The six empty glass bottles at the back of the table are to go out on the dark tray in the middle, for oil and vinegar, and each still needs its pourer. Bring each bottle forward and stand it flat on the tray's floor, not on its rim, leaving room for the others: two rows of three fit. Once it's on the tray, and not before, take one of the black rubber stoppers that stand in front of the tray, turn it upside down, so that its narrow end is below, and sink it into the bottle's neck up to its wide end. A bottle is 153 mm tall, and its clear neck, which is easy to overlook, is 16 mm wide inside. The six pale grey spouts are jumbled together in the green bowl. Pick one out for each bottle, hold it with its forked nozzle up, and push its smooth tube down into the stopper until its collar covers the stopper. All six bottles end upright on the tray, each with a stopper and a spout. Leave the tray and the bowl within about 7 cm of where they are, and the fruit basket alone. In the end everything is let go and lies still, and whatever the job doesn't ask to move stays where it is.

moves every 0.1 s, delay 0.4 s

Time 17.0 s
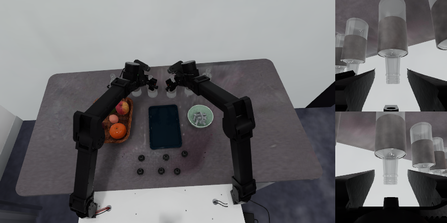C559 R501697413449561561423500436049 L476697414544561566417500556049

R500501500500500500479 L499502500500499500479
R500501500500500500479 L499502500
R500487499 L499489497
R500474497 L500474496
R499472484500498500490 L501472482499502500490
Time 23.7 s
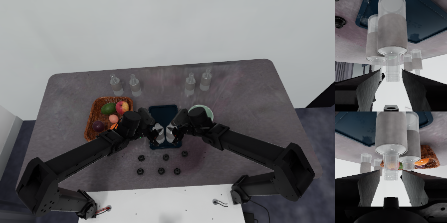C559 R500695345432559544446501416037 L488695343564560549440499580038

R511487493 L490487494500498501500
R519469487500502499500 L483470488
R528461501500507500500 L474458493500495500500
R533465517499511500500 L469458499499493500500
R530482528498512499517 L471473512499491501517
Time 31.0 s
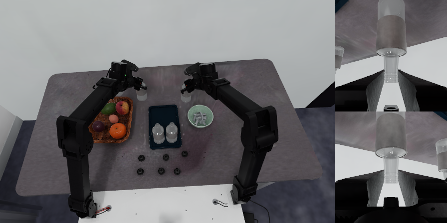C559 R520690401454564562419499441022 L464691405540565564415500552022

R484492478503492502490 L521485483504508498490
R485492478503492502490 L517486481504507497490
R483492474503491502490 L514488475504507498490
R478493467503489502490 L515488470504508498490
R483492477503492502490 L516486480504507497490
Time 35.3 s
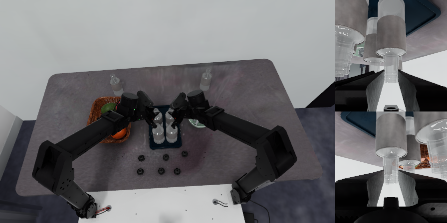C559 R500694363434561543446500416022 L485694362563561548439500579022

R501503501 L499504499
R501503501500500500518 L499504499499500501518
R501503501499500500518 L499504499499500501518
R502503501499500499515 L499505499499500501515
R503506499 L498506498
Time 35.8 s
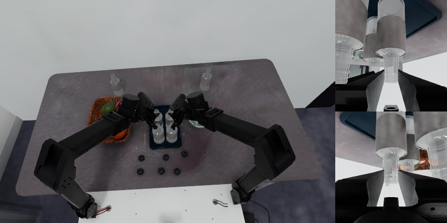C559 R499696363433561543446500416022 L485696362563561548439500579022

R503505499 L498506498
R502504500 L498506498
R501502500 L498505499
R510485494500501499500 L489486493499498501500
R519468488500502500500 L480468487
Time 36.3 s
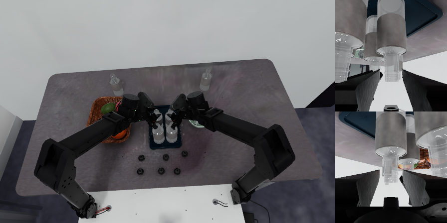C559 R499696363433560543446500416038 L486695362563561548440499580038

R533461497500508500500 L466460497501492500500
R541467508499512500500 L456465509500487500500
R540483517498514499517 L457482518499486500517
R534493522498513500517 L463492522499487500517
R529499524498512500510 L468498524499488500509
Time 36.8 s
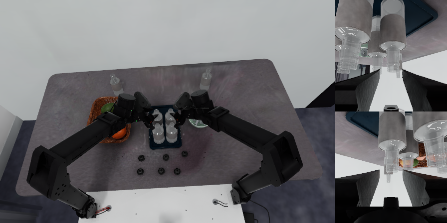C559 R505689361434561545444501417038 L481689359562562549438499578038

R520500517499508500500 L478497518499491500500
R519500518500508500500 L479497519500491499500
R522500523500509501500 L476498523500491499500
R527500528500511501500 L469499528501489499500
R518499521500508501500 L478498521501492500500
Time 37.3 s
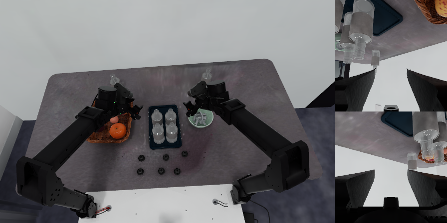C559 R521682371445562556429501429054 L463683367550562560424499565055

R518499521501507501500 L479498520501492500500
R521499524501508501500 L476497524501491499500
R526500529501510501500 L469499528501489499500
R518499521501507501500 L478498521501492499500
R519499521500507501500 L479498521501493500500
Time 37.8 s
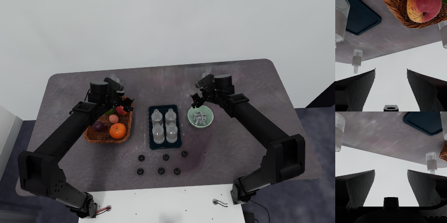C559 R530683381453562563421501439054 L452683376542562566416499555055

R521499524500508501500 L476498524501492500500
R526501528500509501500 L469499528501490500500
R518502519500507501500 L477499520500492499500
R518502520500507501500 L479500520500493499500
R519501524501507501500 L479501523500493499500
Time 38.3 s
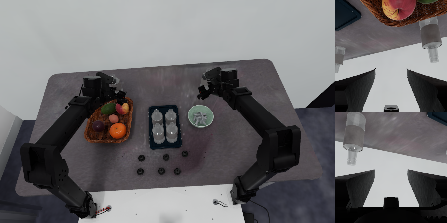C559 R540683393461562568414501449054 L441684386534562571410499544055

R522502526501507501500 L476502524500493499500
R518502522501506501500 L478502521500493500500
R509500513501503501500 L487500512501496500500
R503502511 L495502511500497500500
R501504513500501500500 L497503513
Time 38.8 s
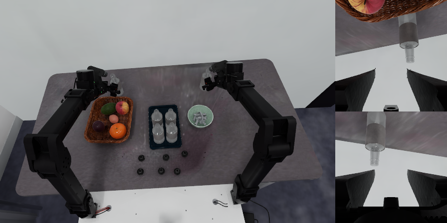C559 R550685404469562572409501460054 L429685396526562574406499533055

R502506513 L496505513
R502506511500502501500 L496505510
R502505509 L496503509501498499500
R501504508 L497502509
R502502508 L497501509
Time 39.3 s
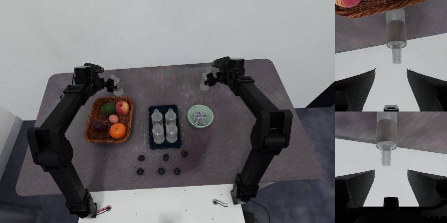C559 R553686411471561573407501463054 L424686402522562575404499529055

R502502509 L497501509
R502503508 L497501508
R500502505 L498499506
R500500503 L498498504
L498498503
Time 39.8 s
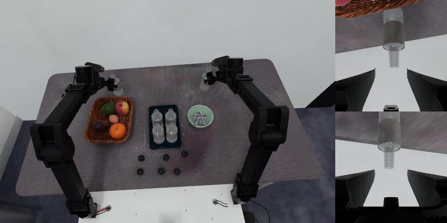C559 R554688415472562574407501464054 L423689406521562575404499528055

L499499502
L499498502
L499498502
L499499502
L499500501
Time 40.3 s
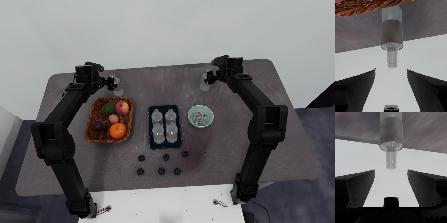C559 R554689416472562574407501464054 L423689407521562576404499528055

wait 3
R497507508 L503506508
R494513516 L506512516
R492518520 L508518520
R492517520 L508518520
R494512517 L505514517
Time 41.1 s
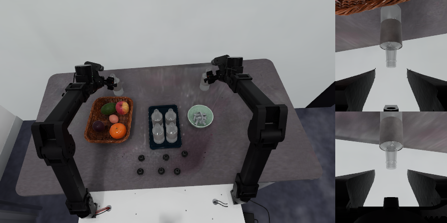C559 R554689417472561574406500465054 L423689408521561576404499527055

R495510513 L504510513
R497505507 L502506507
R498502502 L501502503
R499500500500501500460 L500501501500499500460
R499500500500501500460 L500501500500499500460
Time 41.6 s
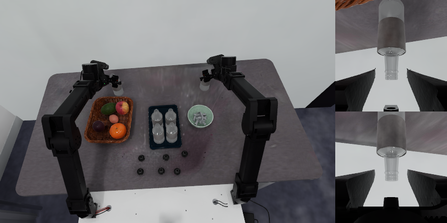C559 R551696425472561574407500464054 L425696417522562576404500527055

R499500500500500500460 L500501500500499501460
R499500500500500500477 L500502500500500501479
R500500500500500499479 L500502499499500501479
R500500500500500499479 L500502499499500500479
R499500499500499500479 L500502499
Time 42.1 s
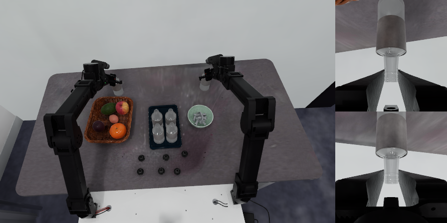C559 R550697426473561574406500465022 L425697418521561576404500527022

R499487499 L501489499
R499474498 L501476499
R487471490501495500490 L515473496501504500490
R476472483503492500490 L529472494503508500490
R469479479502490500490 L538475493503511500490
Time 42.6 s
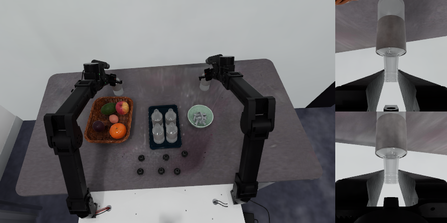C559 R550697426473562574406500465022 L425697418521562576404500527022

R467489477501489500490 L540479492503512499490
R468493476501489500490 L538482492504512499490
R468493476502489500490 L537485492504511499490
R467491477502488501490 L540486492503512499490
R467491478503488501490 L541487491503512498490
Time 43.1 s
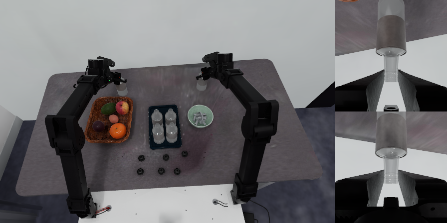C559 R542689419467563571409500458022 L435692415526565572406500534022

R468492478503488501490 L540487492503512498490
R468493477503488501490 L539489491503512498490
R467492477503488501490 L539490490503512498490
R467491477503488502490 L539490490503512498490
R467492477503487502490 L538490487503512498490
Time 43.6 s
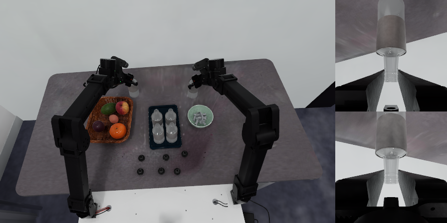C559 R529689407456564563418500443022 L453690411538565566413500549022

R467492477503487502490 L537490483503511498490
R468493477503488502490 L535490481503511498490
R467494476503487502490 L529488474503511498490
R467495476503487502490 L523486469504511497490
R469496478503488502490 L519485469504510497490
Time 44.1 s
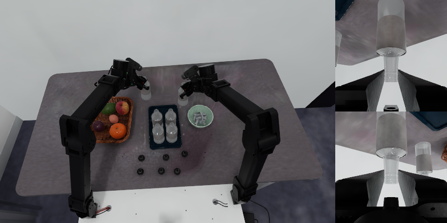C559 R514689395446564554429499430022 L470690406548565559422500563022

R479499486503491502490 L513487471505509497490
R488502493503495502490 L508489474504507497490
R494503498503497502490 L505489478504506497490
R494502498503497502490 L505488483504505497490
R494501499503497502490 L505487486504505497490
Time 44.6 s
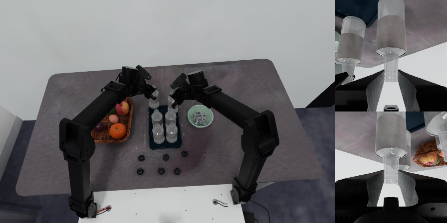C559 R501691383437564544442499418022 L481691392556565551432501573022

R495498499502498502490 L505487493504504497490
R495496499502498502490 L505491497504503497490
R496495500502498502490 L505494498504502497490
R497495500 L505496497503503497490
R497495500 L504494498503503497490
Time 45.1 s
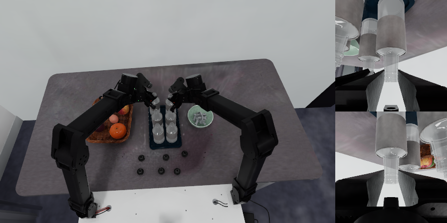C559 R499694382435563543445500417022 L482692382559565548437501577022

R497495500 L504493499504502496490
R498496500 L504494498504502496490
R499497500 L504492499504502497490
R500498500 L504490500503502497490
R500498500 L504490501503502497490
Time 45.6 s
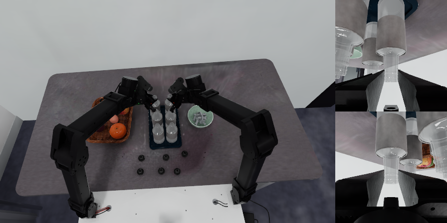C559 R499694382434562543445500416022 L482695380560565547438501578022

L504490501503502497490
L504489501502502498490
L504489500502502498490
L503490501502501498490
L502494501
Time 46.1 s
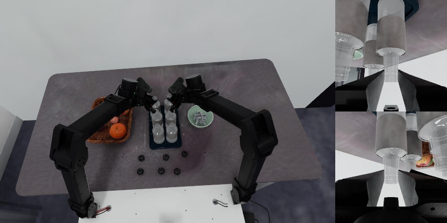C559 R498693382433561543446500416022 L482695380560564548438500578022

L501496501
L501498500
hold
hold
hold
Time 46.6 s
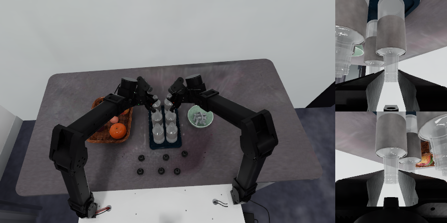C559 R498693382433561543446500416022 L483693380562562548439500579022

hold
R500503501 L500503500
R500507501 L500507500
R500509501 L500509500
R500511501 L500511500
R500509501 L500510500
R500508501 L500511499
R500505501 L500508499
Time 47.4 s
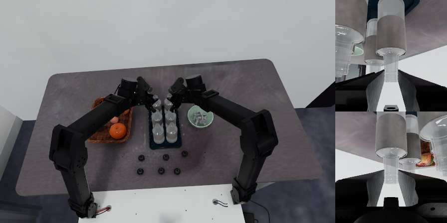C559 R498694382433561543446501416022 L483693380562561548439499579022

R500504500 L500506499
R500503500499500499518 L500505500499500500518
R500503500499500499518 L500505500499500500518
R500503500499500499515 L499505499499500501515
R501505499 L497509498
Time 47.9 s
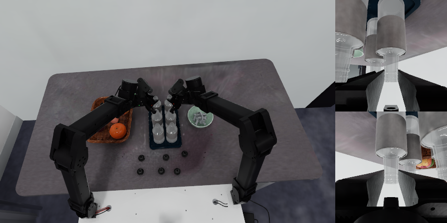C559 R498696382433561543446501416022 L484695380562561548439499579022

R501505499 L497509498498499502500
R501505499 L498507499
R501504500 L498505499
R508487491498502498500 L491490494498498500500
R516470482497503498500 L484476489498496498500
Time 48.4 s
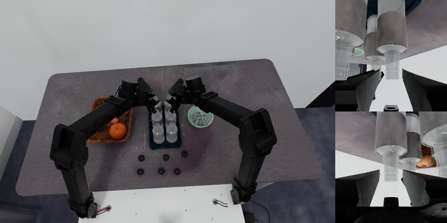C559 R498695382433560543447501415038 L484695381563560549440499580038

R512469472496501496500 L481473488497493496500
R506480466494499495500 L482481488496490494500
R501491460491498493500 L483490487494490493500
R501494472493498495500 L488492492496493495500
R500495473494498495490 L488489494497492494500
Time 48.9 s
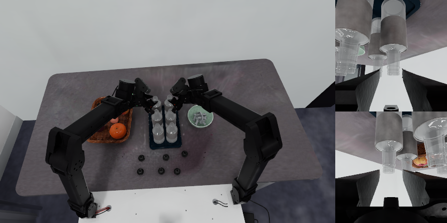C559 R501689378435563543445501416038 L480691378562561549437501578038

R498496468494497494490 L484491491496490493500
R495493460494495494493 L482489488496489492500
R497495472495497496500 L487490493498492494500
R496498473495497495500 L487491493498492494512
R494501468495495493500 L484493490497491494512
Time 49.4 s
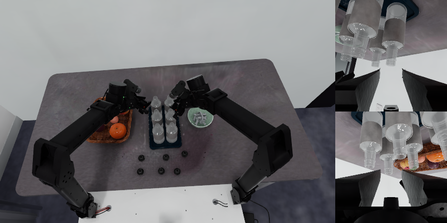C559 R502684364440572534449498414032 L474687372560560553427513568038

R491500460495493493500 L481491489496489493507
R495500473496496495500 L486491494498492494500
R493504475497495494500 L486492493498491494500
R489509473497494493500 L484493490498490493500
R484512465496491492500 L481491488497489492500
